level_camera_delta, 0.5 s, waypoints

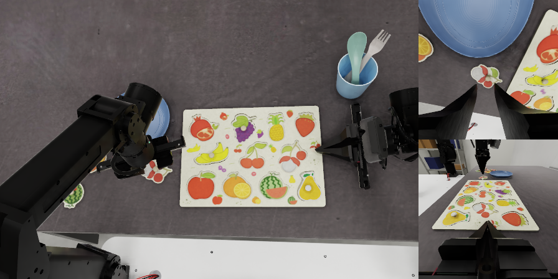R 123 829 264, -93 37 1, 1 0 100, 0. L -225 800 231, -2 100 -4, 97 3 26, 33. Camera 842, -12 93 34, 99 13 0

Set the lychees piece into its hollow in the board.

R503508500499502495500 L502496506504501498501
